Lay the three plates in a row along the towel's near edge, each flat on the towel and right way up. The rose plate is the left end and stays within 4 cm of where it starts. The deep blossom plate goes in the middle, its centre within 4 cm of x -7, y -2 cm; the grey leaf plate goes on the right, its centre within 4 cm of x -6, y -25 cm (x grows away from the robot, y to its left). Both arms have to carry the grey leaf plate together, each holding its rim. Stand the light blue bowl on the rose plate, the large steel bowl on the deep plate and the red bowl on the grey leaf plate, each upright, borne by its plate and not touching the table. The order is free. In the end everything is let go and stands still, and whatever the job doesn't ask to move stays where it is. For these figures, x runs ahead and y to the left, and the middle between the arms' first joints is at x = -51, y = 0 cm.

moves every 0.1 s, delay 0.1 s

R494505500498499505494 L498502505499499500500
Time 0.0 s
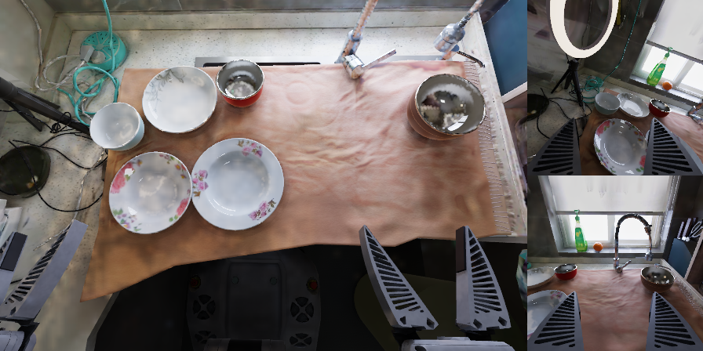C576 R548582252499537593600501501118e529532091 L420585251500539592594470513119e434532091

R489510500496499511494 L497505509
R483515501493498517484 L495507516498498501490e479526512
R479518502492497521489 L492510520496497502490e473533517
R476519503491497523482 L494511525496497502486
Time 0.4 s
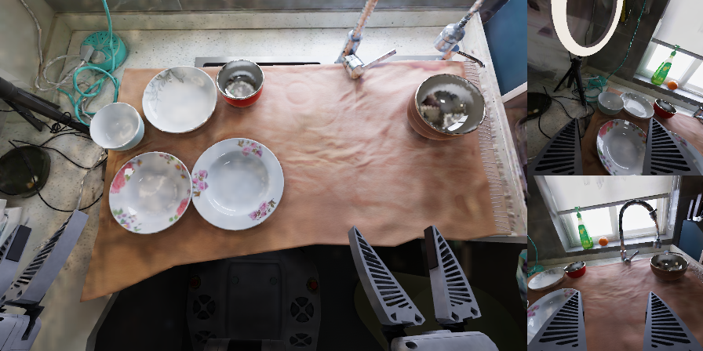C576 R542587251488543589597523503100e529538095 L418589255497543590594471517108e431540095

R476519503491497523489e504538526 L493511530496496501491
R475521503491497523482e508537528 L492512532496496501485e487547540
R476523503491497523489 L491511532496496501491e485544543
R477522503491497523482 L492511532496496502486
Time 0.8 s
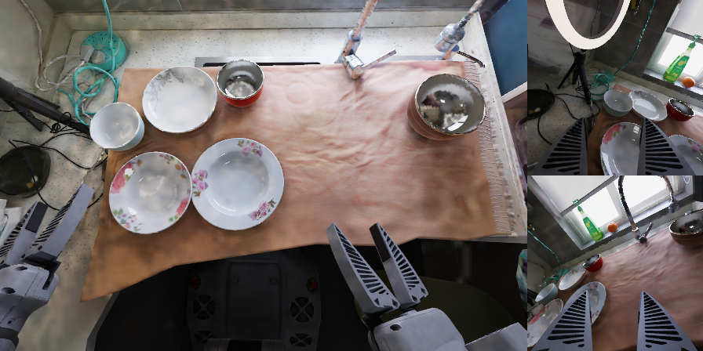C576 R530597252466547582582558501073e530554107 L414595267490550586593475526085e427558111

R476521503491497524489 L491512533496496502491
R475520503491497524482e513527530 L491512533496496501485
R475521504491497524489e518522526 L489512532496495501490
R479525502490497522482 L489511531496495502485e495524549
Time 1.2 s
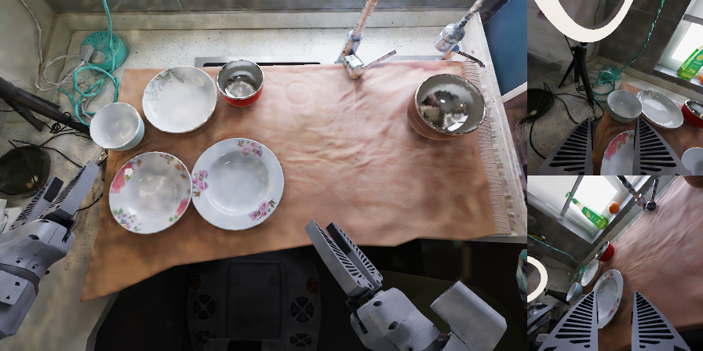C576 R520603253449542575560580496051e532563118 L411601278485555582592478532067e426569127

R478523502490497523489 L491511531495495501491e492520548
R477521502491497523482e518514523 L493510528496497501489
R477521503491497523489e524511518 L492507526497497501494
R483521501492497517488 L494506519498497501493
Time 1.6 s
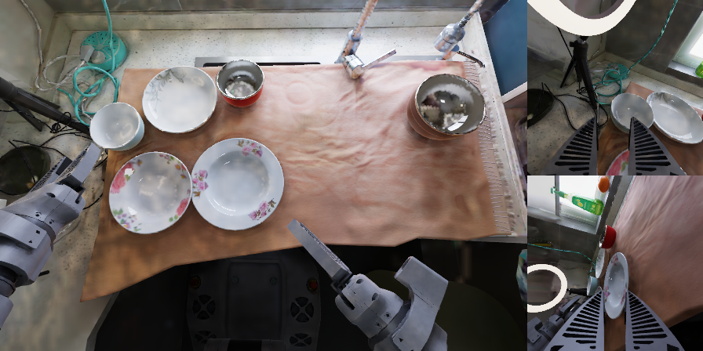C576 R510613253432531567528595485026e538570128 L408606289479560577590482539049e425576143

R488516502494498513495 L495504514498498501500
R491506501498498508500e512502505 L497502507e493502510
R495501501500499503500e511499498 L497500502e492500503
L497500500
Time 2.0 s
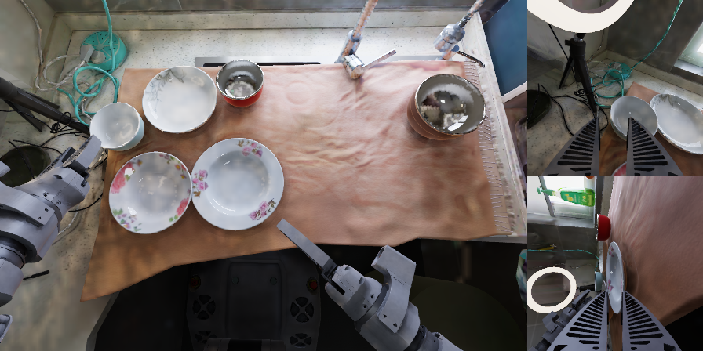C576 R507616253429526565520597483022e542571131 L407607291478561576590483540047e425577149

hold
hold
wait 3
R496507505 L497508508
R491514509 L495516517
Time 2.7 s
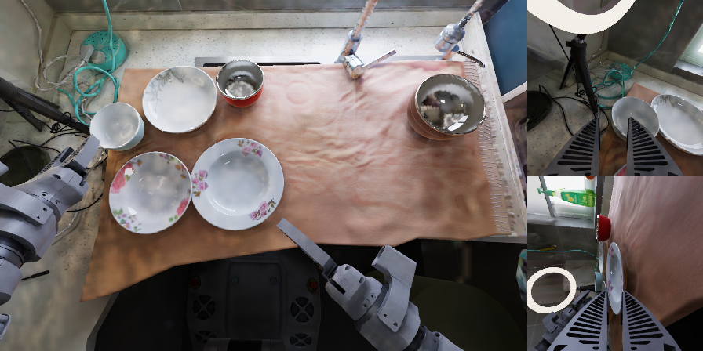C576 R506618254428526565520596483022e543572131 L406609293478561576590483540047e423577151

R488517515e507503507 L493520524
R486516518e508503509 L490522527
R490513517 L491519524
R490507516 L493515521e487500515
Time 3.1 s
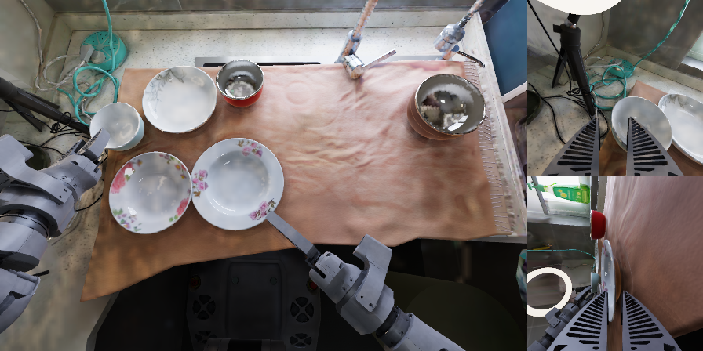C576 R500623259428526565520596483022e544573134 L404618302478561576590483540047e420577155

R492502512 L494508515e490500511
R494502508 L497504511
R498502505500500500478 L500501506501500500460
R499502503500500500478e504500500 L500499503501500500460
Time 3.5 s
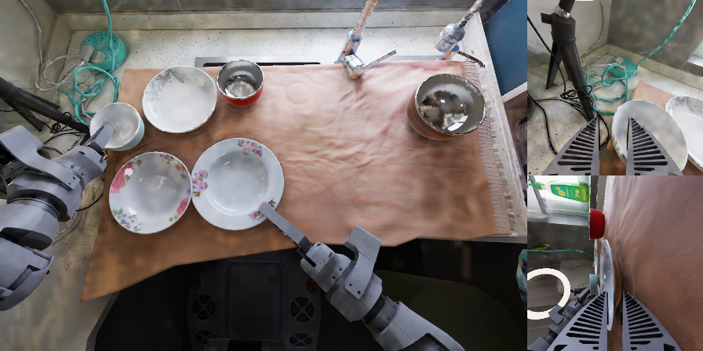C576 R498624262428526565519597483006e543573136 L402620305477561576590483541027e417577158

R500501502500500499493e504499499 L501499501500500500474
L501500500500500501488
L501500501500500501488
L500499501500500500488
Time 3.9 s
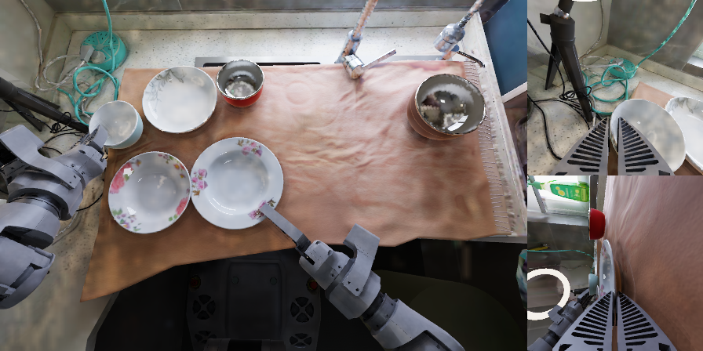C576 R498624262428526565520597483004e544573136 L403620306477560576590483541013e418577158

L501490497
L504481494
L507471493
L506467493
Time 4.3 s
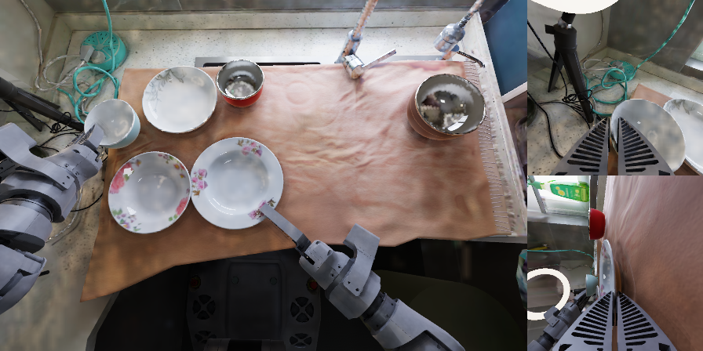C576 R498624262428526565520597483004e544573136 L403613303477561576590483541013e419578159

L504478497
L503491501e497500502
L502498501e495500500
hold
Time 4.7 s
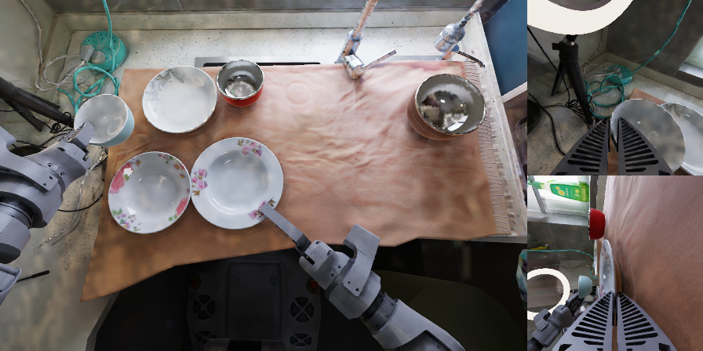C576 R498624262428526565520597483004e544573136 L404609302477561576590483541013e420578159

L502499501
L502499501
L502499501
hold
hold
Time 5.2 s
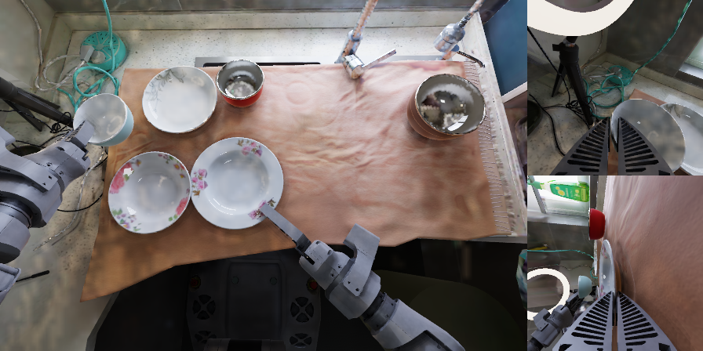C576 R498624262429526565520597483004e544573136 L404609303477561576590483541013e420578157

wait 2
R503500499 L508500486
R506499498 L516500471
R509498497 L523502455
R508498495 L525503445
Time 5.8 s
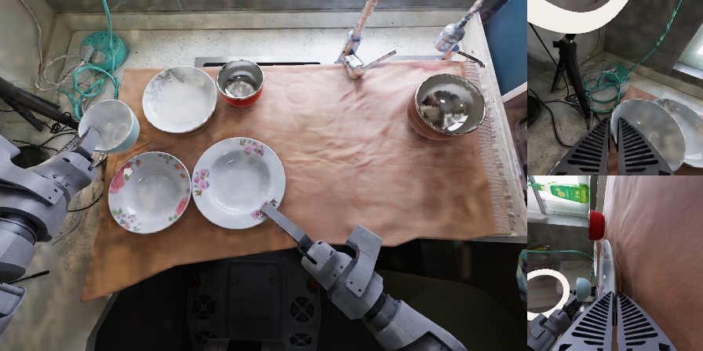C576 R500624262429527565520596483004e545573135 L411607294478560577590482540013e421576149

R507498494 L527505441e503483438
R507497494 L525506440e499477438
R506498494 L516518454
R505499494e512497495 L509531467
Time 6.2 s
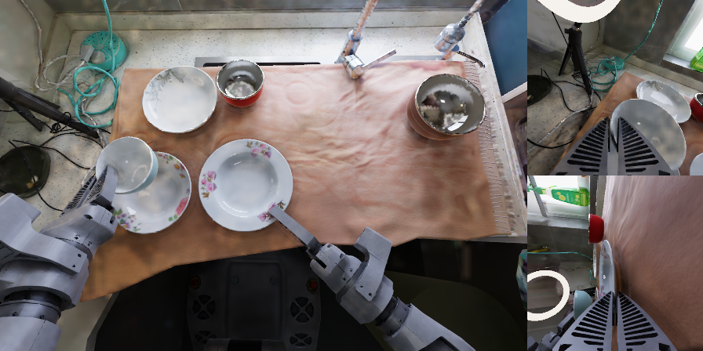C576 R504624261429527565521596483004e547573134 L422609274478560577590481540013e422571130

R504500494e512497495 L504530483
R502501496 L500522492
R499500497500500501519 L498510498500500501527
R498500498499500501519 L498503499500500501527
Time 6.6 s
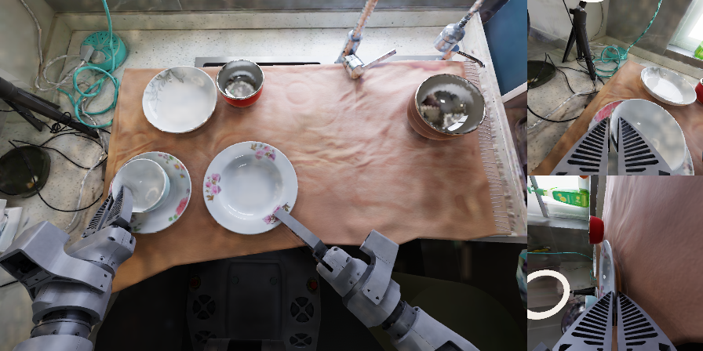C576 R506624259429527565521596482012e550572133 L423618270477560576590482541026e421567123

R497499498500499501516 L499501500500500501522
R496497499
R497498499
R496498499 L498500500
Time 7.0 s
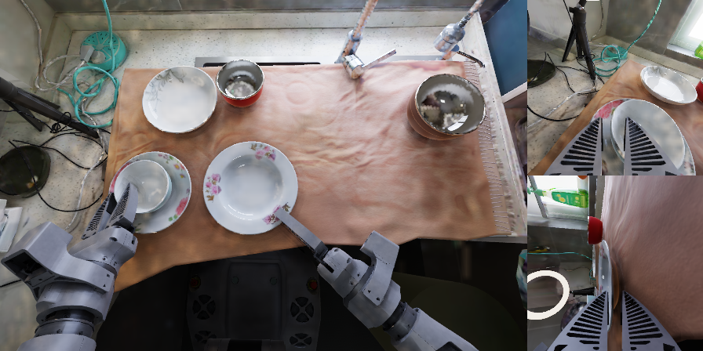C576 R506624259429527565521596483021e550572133 L423618270477560576590482541037e420567123

R497498499
R498498500
R499498500
hold
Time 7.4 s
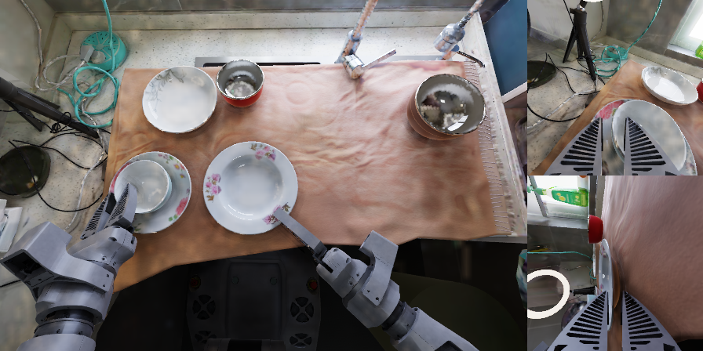C576 R505624259429527565520596483021e551572133 L423618270477560576590483541037e421567123

hold
R510498494 L498491499
R521496488 L497482498
R531494484 L497475499
R532492482 L498473499500501500500
R527477493499501497500 L511474509500506501500
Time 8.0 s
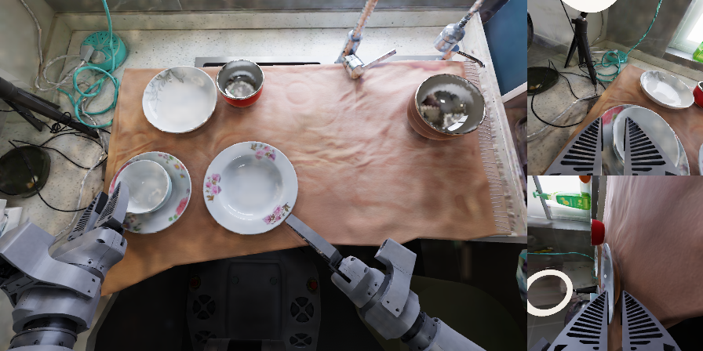C576 R516620254429526565520596483021e557569130 L423609270478560577591484539037e420568126

R521463505499501495500e519490490 L524478519500511503500
R534472518501501487505e529490498 L535484528501515505500
R555491527501503478505 L540489533502517505500
R563494533501504476506 L543494534501518506500
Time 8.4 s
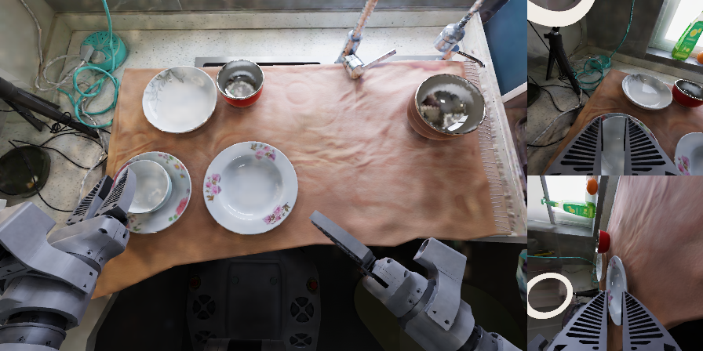C576 R531612261437540566538591481025e566567131 L436604280490559580598490519037e416572138

R562492535502503476505 L543496534501519506500
R563491536502503476506 L543496534501519506505
R563490537502503476505 L542497534501518506505
R564489537503503476506 L543497534502518506505
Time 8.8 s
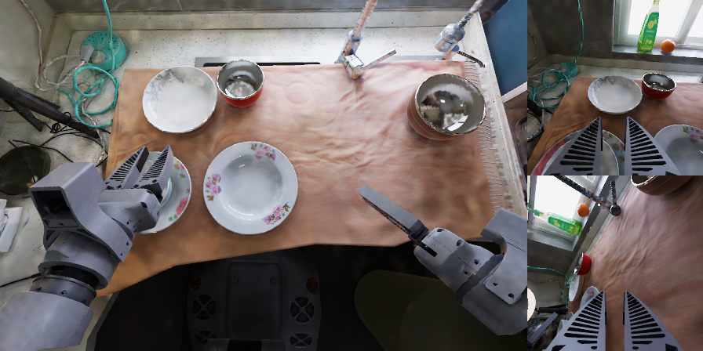C576 R555610273455557569565574480031e577564139 L453604292506558581600498494041e409575156

R565489537503503476505 L542496534502519506500
R565489537502504477506e527488526 L541497534501519506500
R566489538502504476505e526487526 L540496535501518506500
R565490537502504476506 L539496535501518506500
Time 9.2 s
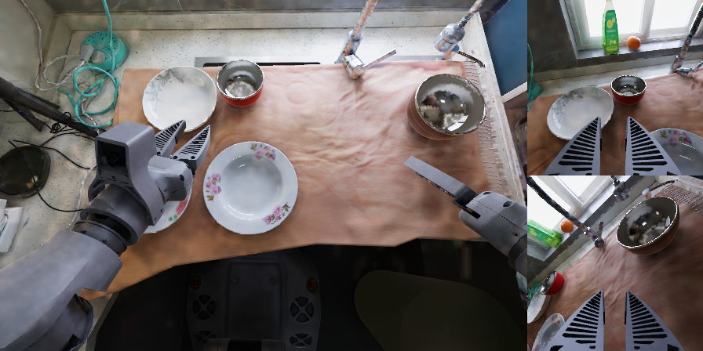C576 R577608285476566571582552479037e585561148 L469605303521559578596505471042e403572175

R563490536502503477505 L539496535502518506500e480476562
R563489536502503477506 L536499534502517506505e481471560
R562488536502503477505 L532500535502516506505
R551488530502503481505 L524500529502512505500
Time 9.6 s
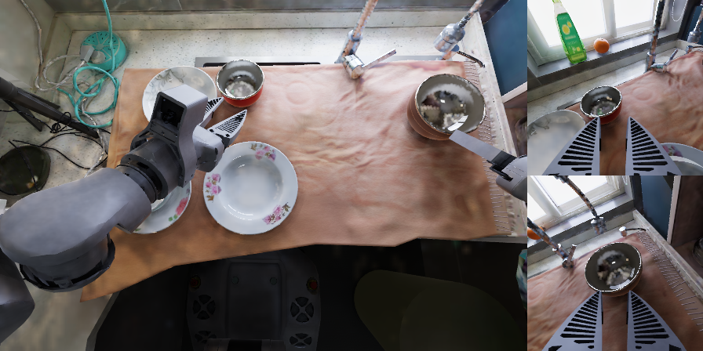C576 R604606299503570572595521476044e593556158 L487607315536561571583513446046e398564197

R541488524503503486500 L516500524502508503500
R523491514502502492500 L507499514501503501500
R509494506 L501497507
R503497503 L501498501
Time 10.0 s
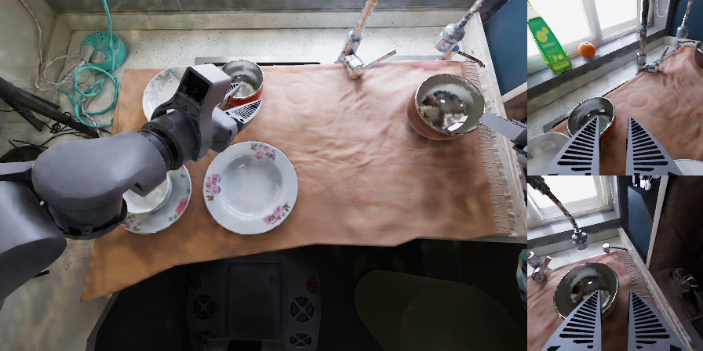C576 R611604303511568573596512475045e595555162 L490607319538561569580515442046e397559205

R502498502
R503498501
R503498501
R502498501
R502498501
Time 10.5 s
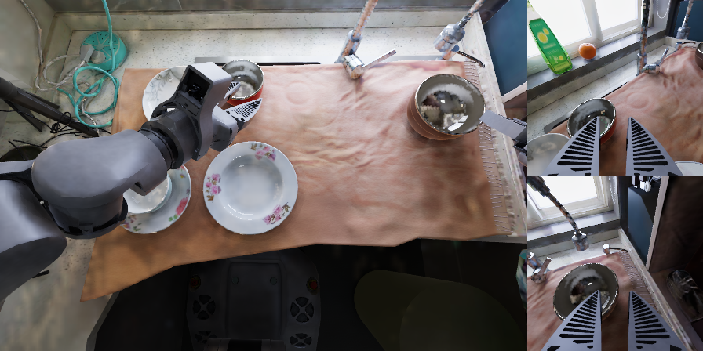C576 R612604303511568573596512474045e595555162 L490607319538561570580516443046e397559205

hold
hold
R502508508 L503508508
R503516516 L506516517
R502522522 L510520523
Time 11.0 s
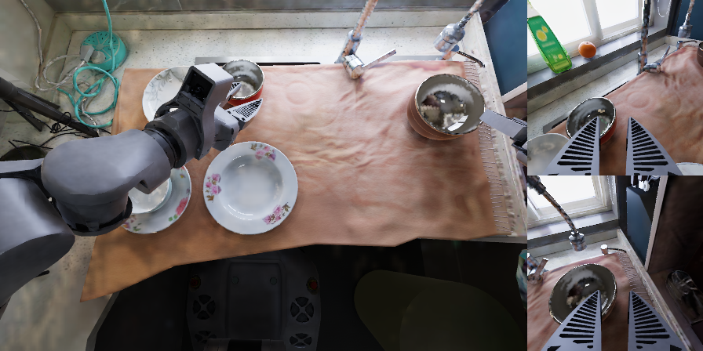C576 R612609307512568572596511474045e594555166 L491612323538561570580516443046e400559208

R503520526 L511520526
R503517524 L511517523
R503512522 L510513520
R501508515 L508508514
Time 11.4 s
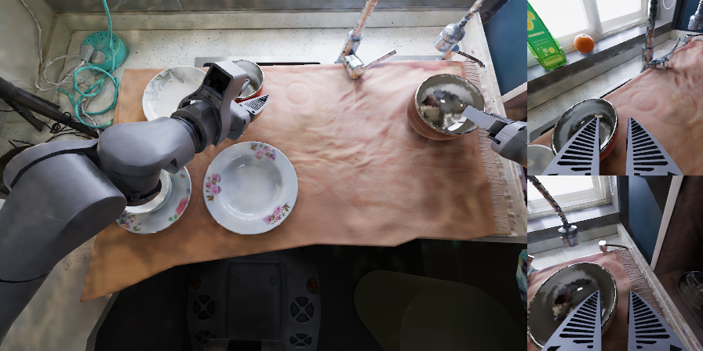C576 R614616314512568572596511474045e593556171 L494619330538561570581516443046e403557212

R500504510 L506504509
R498502505500500501460 L503501505501501500460
R497502502500500501460 L502499502501501500460
R497502501500499501472 L500499501500500500473
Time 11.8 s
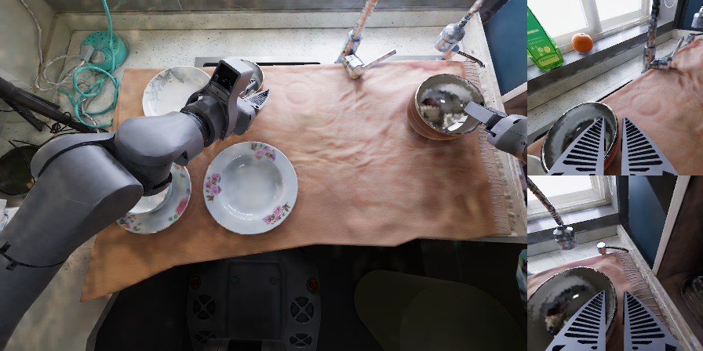C576 R614616317512567573596512474009e592557174 L496620332538561570580516443012e405557214

R497503500500499501491 L500500501500500500489
R497503499500500500491 L500499501500500500489
R497503499500500500491 L500499501500500500489
R494493498 L496490500
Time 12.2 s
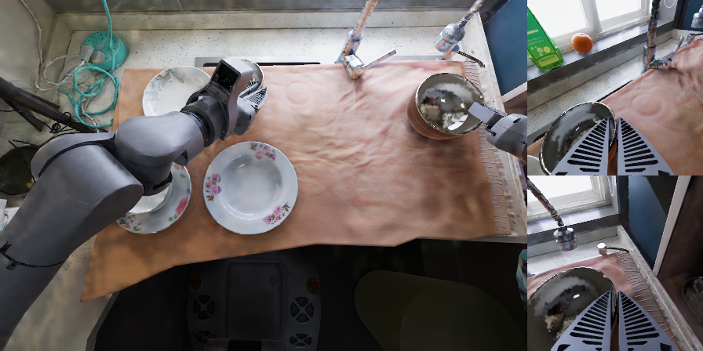C576 R614616317512567573596512474009e592557174 L496620333538561570580516443012e405556214

R491484496 L493481499
R492472496 L492472498
R492467496 L492468497
R496478498 L495479499
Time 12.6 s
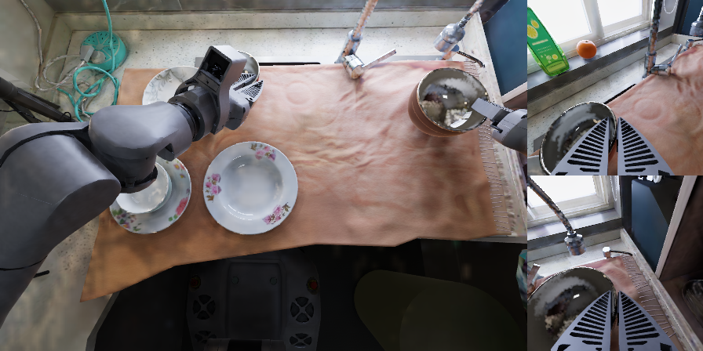C576 R611607316511567573596512474009e593556173 L492609332538561570580516443012e403555214

R499492499 L498493499
R501498499
R501498499
R501498500
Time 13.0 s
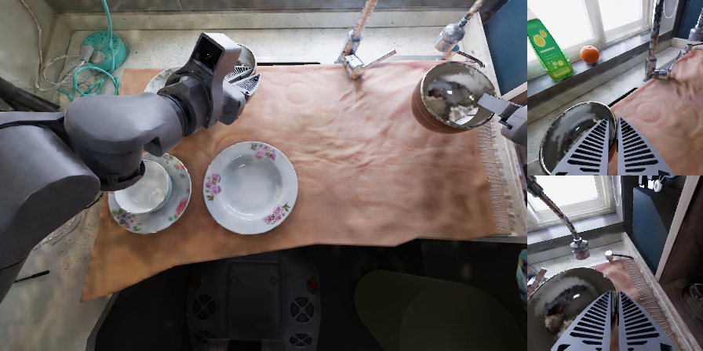C576 R611606315511567573596512474009e593555173 L492608332538561570580516442012e402555214

R500497500
R500498500
hold
hold
hold
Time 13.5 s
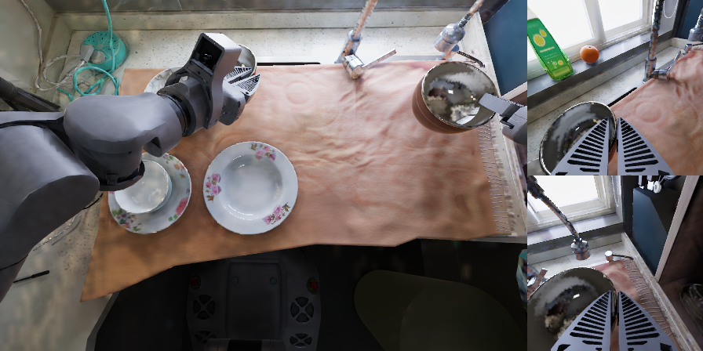C576 R610605315511567573596512475009e593555172 L492608332538561570580516443012e401555214

R485500496500497500491 L496500499
R470500491499493500491 L491500498
R454502486499490500491 L485501496
R446502484500488500491 L482502494
R440502482500487501491 L478502493
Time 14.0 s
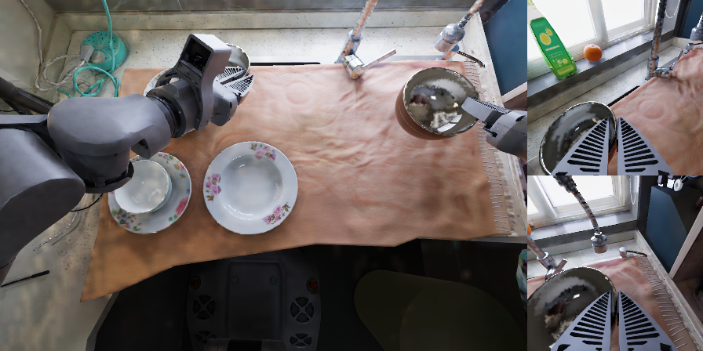C576 R592605311501567574599512488009e594556168 L485608331538561570581516443012e397554211

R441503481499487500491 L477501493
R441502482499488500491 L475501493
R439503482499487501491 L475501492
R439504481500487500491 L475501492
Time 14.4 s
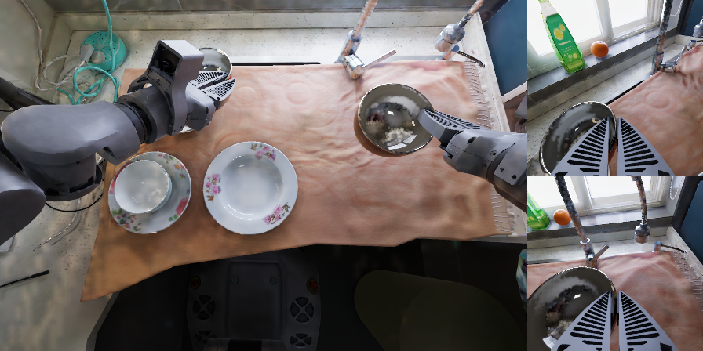C576 R572605305490567573599512503009e593556165 L477608329538561570581516443012e390553207

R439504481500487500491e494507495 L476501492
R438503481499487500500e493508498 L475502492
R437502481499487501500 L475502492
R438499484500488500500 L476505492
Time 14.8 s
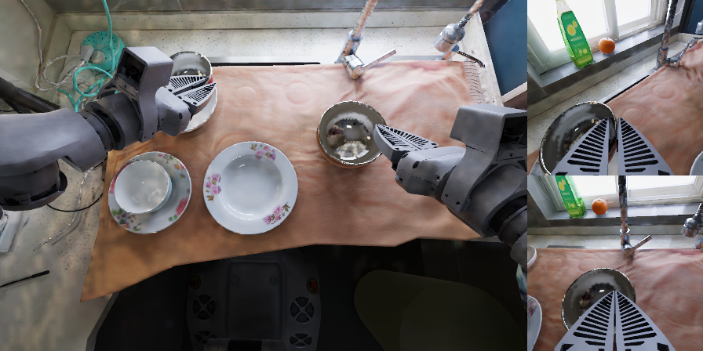C576 R548606298477568570597512521000e592558163 L466608326538561570581516443012e384552202

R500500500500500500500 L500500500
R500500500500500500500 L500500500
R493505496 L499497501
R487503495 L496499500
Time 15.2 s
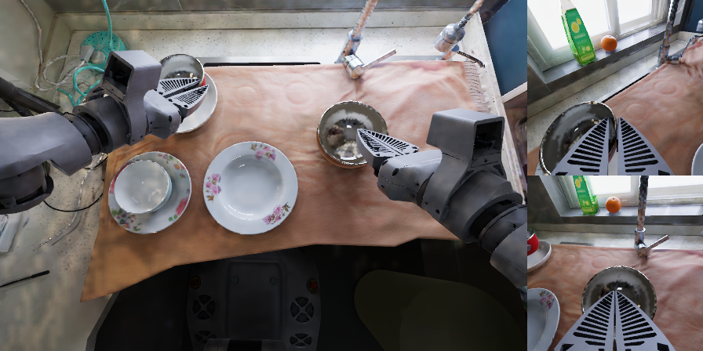C576 R542606295474568568596512524000e591558164 L463608326537561570581516443012e382551200

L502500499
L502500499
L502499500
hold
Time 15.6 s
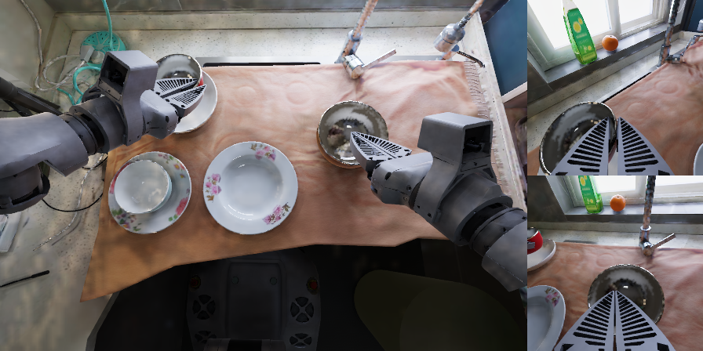C576 R541606295474568568596512524000e591558164 L464608325538561570580516443012e381550200

hold
hold
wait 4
R511498502499500500514
R523496503498499499512
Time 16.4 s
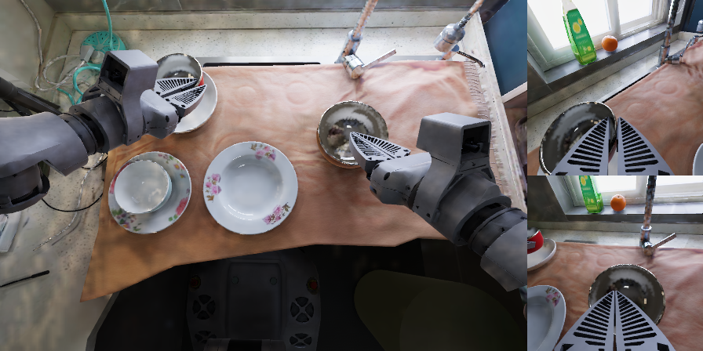C576 R542606296473568568596513525001e592557164 L464608326538561570580516443012e381550200

R543494504496499498534
R552494503495499498525
R547496503495499498526
R536499501496499499515
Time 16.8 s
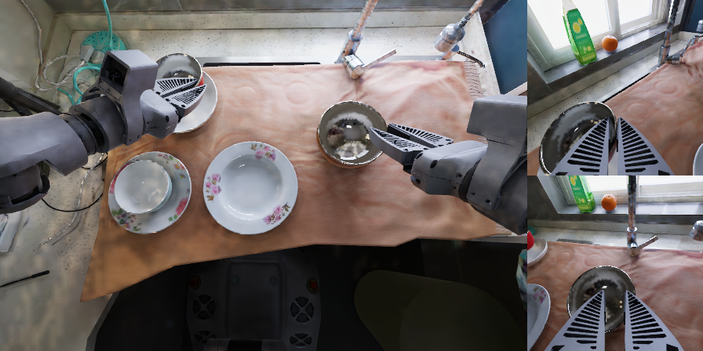C576 R558604297473572564596512526038e597551167 L464608326538561570580516443012e381550200

R521498501498500499508
R510499500
R503501499
R502500499
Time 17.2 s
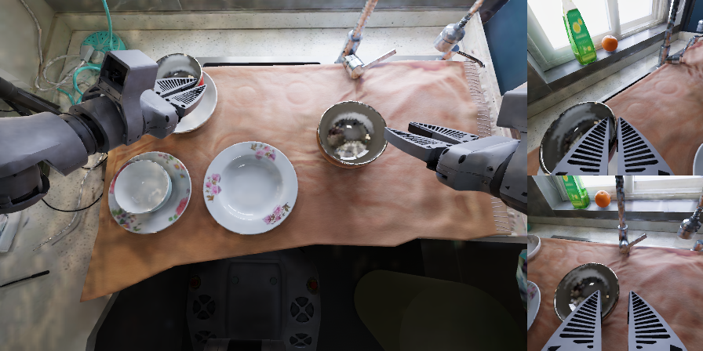C576 R563603298474573563596512526045e600548168 L464608326538561570580516443012e381550200

R502500499
R502500500
R502500500
hold
hold
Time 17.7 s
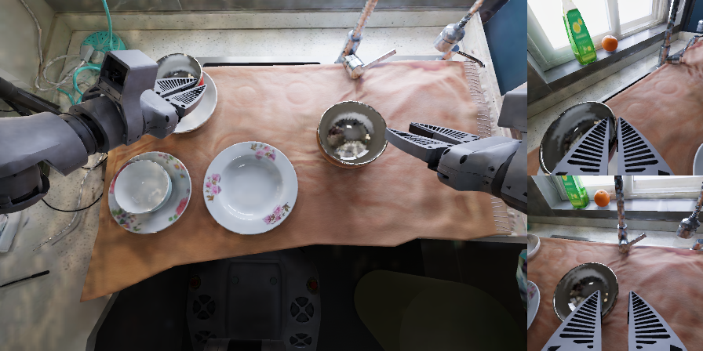C576 R563603298474573563596512526045e600548168 L464608326538561570580516443012e381550200

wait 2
R497509506
R495519512
R493522519
R492520523
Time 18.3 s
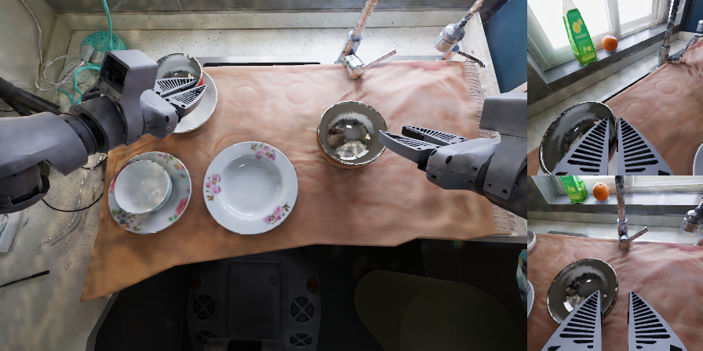C576 R562612301474575561596512526045e598550171 L464608326538561570580516443012e381550200

R492516522
R493512521
R494507516
R495503511
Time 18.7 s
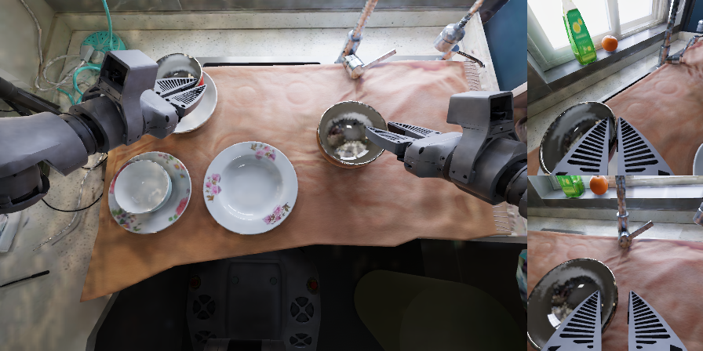C576 R560618306474574562596512526045e596552174 L464608326538561570580516443012e381550200

R497500507501500501460
R497499503501500501460
R497499502501500500472
R498500501500500500492
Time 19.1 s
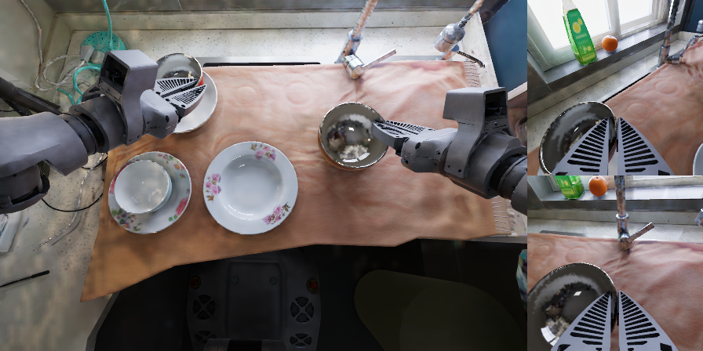C576 R560618308474574562596512525009e595553176 L464608326538561570580516443012e381550200

R498500501500500500491
R497500501500499500491
R494491498
R493481497
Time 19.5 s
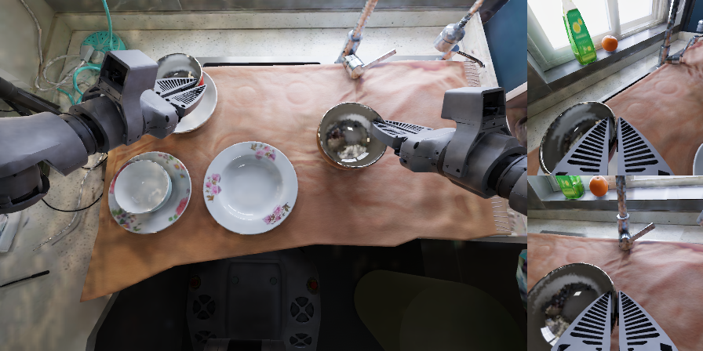C576 R558617307474574562596513526009e595553176 L464608326538561570580516443012e381550200

R493470497
R493468496
R496479498
R499491501
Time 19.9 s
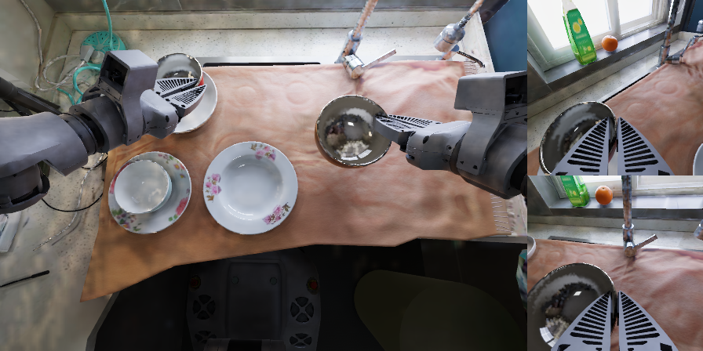C576 R556607306474574562596512526009e596552177 L464608326538561570580516443012e381550200

R500497501
R500497501
R500498501
R500498501
R500498501
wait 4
R486500494500498500491 L497501498
R472500489500496500491 L494501497
